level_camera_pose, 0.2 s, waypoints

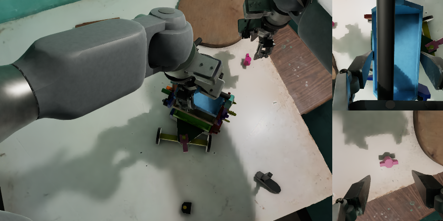R 270 820 492, -2 100 9, -8 -9 99, 62. L 86 722 297, 31 95 5, -44 19 -88, 65. Camera 922, 0 94 33, 100 0 0
R567705373498600509492491599062 L522681324531595505456519412065

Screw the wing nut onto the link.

R568706373499600508492491599062 L522681324531595505455519413024
